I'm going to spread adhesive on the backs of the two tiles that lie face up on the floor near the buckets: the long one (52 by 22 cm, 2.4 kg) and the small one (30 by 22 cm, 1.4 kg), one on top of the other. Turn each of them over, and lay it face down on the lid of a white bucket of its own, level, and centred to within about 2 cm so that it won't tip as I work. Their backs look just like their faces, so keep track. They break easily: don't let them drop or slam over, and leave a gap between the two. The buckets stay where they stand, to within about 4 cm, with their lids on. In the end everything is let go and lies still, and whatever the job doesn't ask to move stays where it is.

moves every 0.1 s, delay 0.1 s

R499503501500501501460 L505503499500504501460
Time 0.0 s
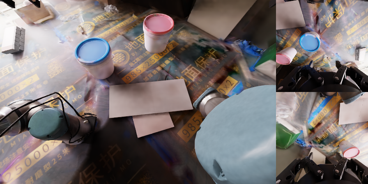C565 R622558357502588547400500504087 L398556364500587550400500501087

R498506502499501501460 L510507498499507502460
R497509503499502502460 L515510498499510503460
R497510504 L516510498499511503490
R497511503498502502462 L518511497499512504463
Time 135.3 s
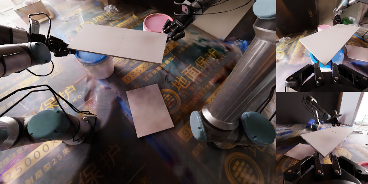C565 R529608379423544454449501586041 L409610366563568538552500414040

R476502494500503501500 L479499507501504499500
R476502494500503501500 L479499507501504499500
R475502494500503500500 L479499507501503499500
R481501496 L484498505
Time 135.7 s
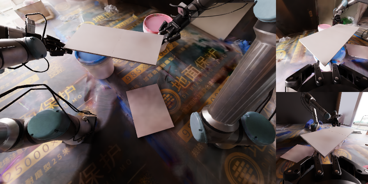C565 R523609378422544456451500587041 L403611368565567536549500413040

R480501496500503500500 L484498505501502499500
R480500495 L484498505501503499500
R478501495500503501500 L482498506501503499500
R477501494500503501500 L480498507501503499500
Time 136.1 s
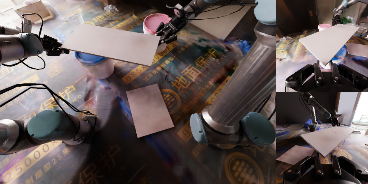C565 R519610377421544457452501588041 L399611369565567535548500412040

R476501494500503501500 L479498507501503499500
R475501494500503500500 L479499507501503499500
R475501494500503500500 L479499507501503499500
R479500495 L483498506
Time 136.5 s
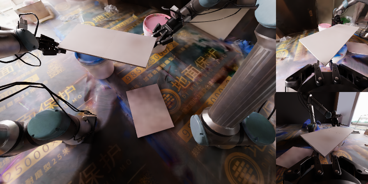C565 R514611376420544459454501589041 L394612370566567534546500411040

R479500495 L483498506501503499500
R478500495500503501500 L482498506501503499500
R477501494500503501500 L481499506501503499500
R475501494500503501500 L479499506501503499500
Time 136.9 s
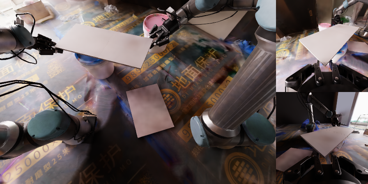C565 R509611375419544460456501590041 L389613371567567532544500410040

R475501494500503501500 L479500507500503499500
R474501494500503501500 L478500507500503499500
R475501494500503500500 L479500507
R476502494 L480500506501503499500
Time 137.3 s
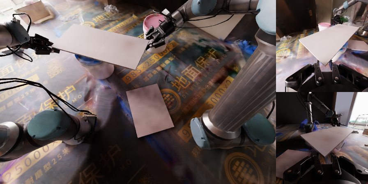C565 R504612373418544462458501591041 L383614373567567531542499409040

R477502494500503500500 L481501506
R478503495 L483501505
R480502495 L484501505501502500500
R482502496500502501500 L486501505
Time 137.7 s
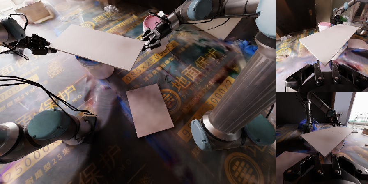C565 R499613372418544464460501592041 L378615374568567529540500408040

R483502496 L487501505
R485502496 L489500504501502499500
R488501497 L492499504
R489502498500501501500 L493500503
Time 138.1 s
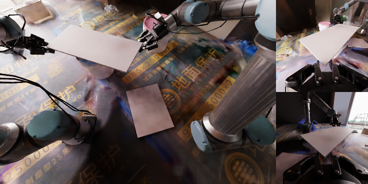C565 R495614371417544465461501592041 L375616374568567529539500408040

R491503498 L494500503
R491504498 L495501503
R491504498 L495501503
R492504498500501501500 L496501503500501500500
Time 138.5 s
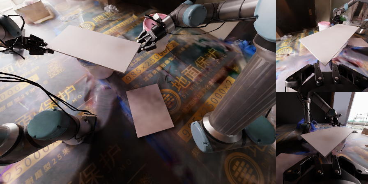C565 R493615371417544465462501592041 L373617375569567528538500408040

R492503499 L496501503
R493503499 L497500503
R493502499 L497500503
R494502499 L497500503
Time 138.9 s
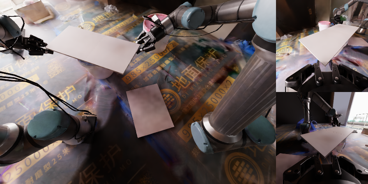C565 R492616370417544466462501593041 L371617375569567527537500407040

R494502499500501500500 L498500503
R495501499 L499499502
R496501499 L499499502
R496502499 L500499502
